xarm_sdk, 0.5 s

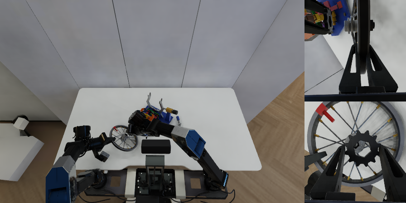R 229 141 107, 20 58 -79, 9 -81 -57, 47. L 183 238 105, 43 -66 -61, -31 53 -79, 12. Camera -139 4 951, 57 2 -82, 2 -100 -1
right.set_servo_cartesian([229.4, 140.9, 107.0, -144.1, -12.6, -2.6])
right.set_gripper_position(412)
left.set_servo_cartesian([182.9, 237.9, 105.1, -127.9, 1.2, -147.7])
left.set_gripper_position(104)

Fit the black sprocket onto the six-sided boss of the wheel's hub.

right.set_servo_cartesian([224.0, 158.4, 96.9, -143.4, -12.1, -2.4])
right.set_gripper_position(21)
left.set_servo_cartesian([183.1, 237.8, 105.3, -127.8, 1.3, -147.7])
left.set_gripper_position(0)
